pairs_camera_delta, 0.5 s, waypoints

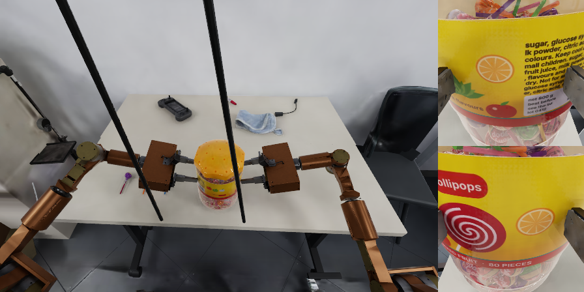R 80 82 661, -97 17 19, 1 -70 72, 62. L -78 78 659, 96 19 19, 0 71 -71, 60. Base. Camera 679, 0 -71 -70

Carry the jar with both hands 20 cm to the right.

R: position x=+146 y=+0 z=-1 rotation rx=+0.0 ry=+0.3 rz=+0.1 grip=-1 | L: position x=+146 y=+1 z=+1 rotation rx=+0.2 ry=+0.1 rz=+0.1 grip=-1 | base forward=+0 left=+0 turn_left=+0.0
